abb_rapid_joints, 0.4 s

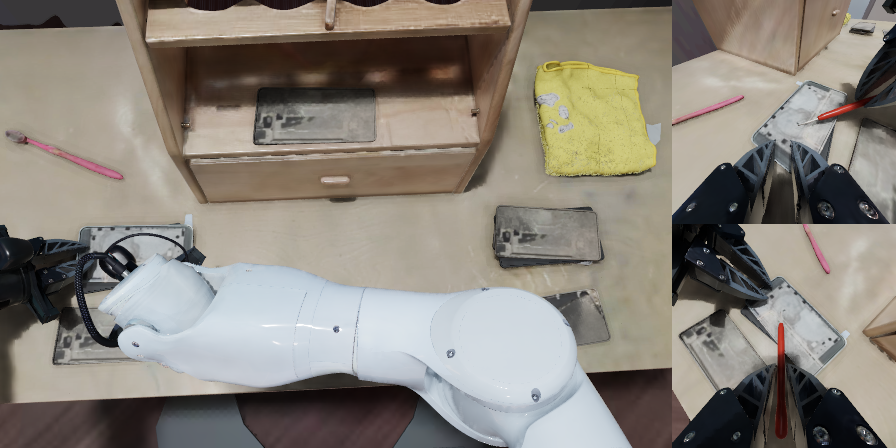R joints -23 -99 -8 -68 110 41 -42, 389 234 41, 25 34 -91, 75 -66 -4, 11. L joints 78 -38 -73 -64 -19 1 -62, 448 349 19, 43 -61 -67, -83 -56 -1, 19. Camera 234 8 835, 30 -3 -96, -4 -100 2
T_ROB_R: MoveAbsJ [-23.0,-98.6,-7.8,-67.8,110.3,41.2,-42.4], vmax, fine, tool0;
T_ROB_R: g_MoveTo 10.9;
T_ROB_L: MoveAbsJ [78.1,-37.6,-73.3,-63.8,-19.1,1.3,-61.9], vmax, fine, tool0;
T_ROB_L: g_MoveTo 18.6;

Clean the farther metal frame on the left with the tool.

T_ROB_R: MoveAbsJ [-20.8,-94.2,-7.9,-74.8,120.4,42.9,-54.3], vmax, fine, tool0;
T_ROB_R: g_MoveTo 0.0;
T_ROB_L: MoveAbsJ [78.3,-37.5,-73.2,-63.9,-19.0,1.5,-61.9], vmax, fine, tool0;
T_ROB_L: g_MoveTo 18.5;
